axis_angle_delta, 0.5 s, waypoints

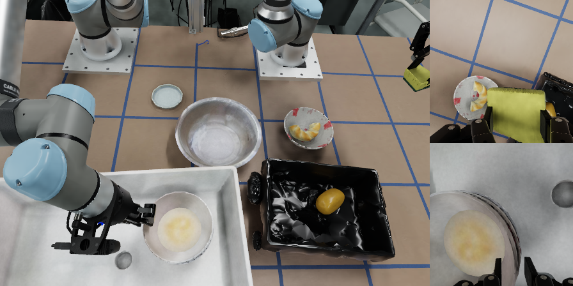R 708 -104 152, 0 32 -95, -7 -94 -32, 28. L 435 507 366, 0 0 -100, 94 35 0, 47. Camera 870 18 798, -50 6 -86, 1 100 6

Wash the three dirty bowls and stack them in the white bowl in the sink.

right position: 0.1 -1.0 3.2; rotation: -0.29 -0.93 0.20 0.2; gripper: 2.8
left position: 0.0 0.0 0.0; gripper: 0.7
